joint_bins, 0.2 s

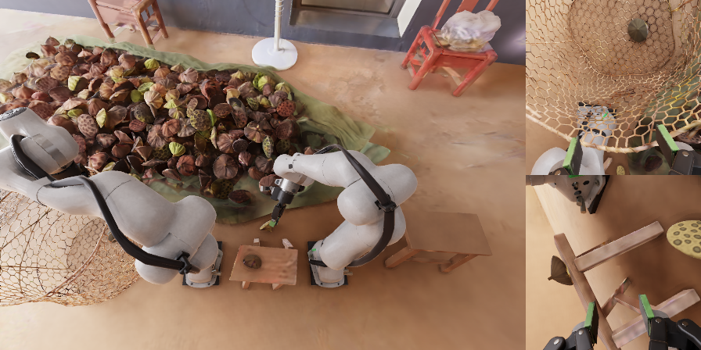R joints 42 -5 -12 -157 46 103 -59, 111 -35 163, -78 37 -50, 40 -31 -86, 52. L joints 54 -32 4 -122 14 80 -45, 116 624 469, -26 -3 -97, 93 25 -26, 88. Camera -195 33 1257, 46 -2 -89, 0 -100 2

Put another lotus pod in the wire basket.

123 162 123 145 131 92 100 152 113 105 112 123 130 107 151 254
